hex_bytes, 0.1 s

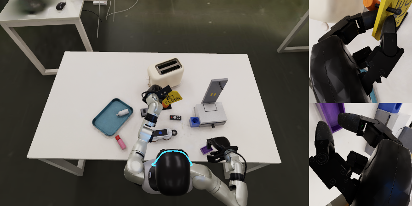R 312 1004 274, -17 98 -9, -40 1 92, 17, tips 6 73 129, 4 98 125, -40 45 61. L 61 893 555, 72 69 4, 17 -13 -98, 5, tips 0 -82 127, 0 -90 129, -41 -42 56. Camera 1046, 0 87 50, 100 0 0

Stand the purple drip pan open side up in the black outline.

7FA80482C7E87F280ED60800800800800800800800800800800800800800800800FFF800800800800800800800800800
